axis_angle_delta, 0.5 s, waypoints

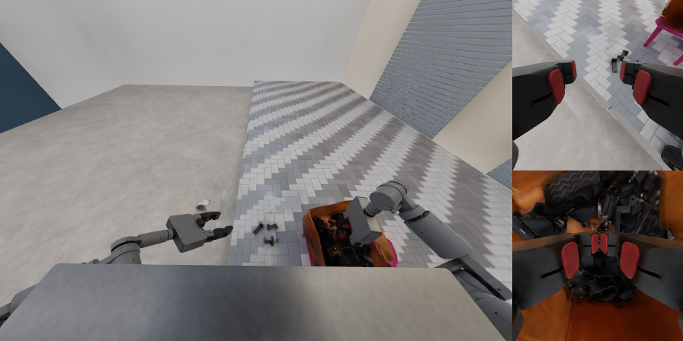R 449 -477 204, 0 0 -100, -98 19 0, 16. L 526 187 222, 50 -56 -66, -74 -67 0, 106. Base. Camera 135 -3 1032, 72 0 -70, 1 -100 1

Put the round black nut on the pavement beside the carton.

right position: 0.2 0.0 -1.9; rotation: -0.25 -0.92 -0.29 0.3; gripper: 4.0
left position: 0.0 0.0 0.0; gripper: 10.6
base: 0.0 0.0 0.0
